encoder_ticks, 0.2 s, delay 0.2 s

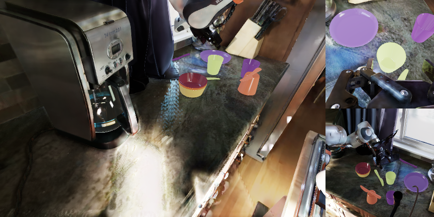R joints 0 24 -6 -98 -43 108 -61, 602 -219 154, -19 -67 -72, -96 26 1, 88. Camera 230 534 422, 51 -59 -63, -74 -67 2
2053,2318,1975,927,1556,3271,1349,88

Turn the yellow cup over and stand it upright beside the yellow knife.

done
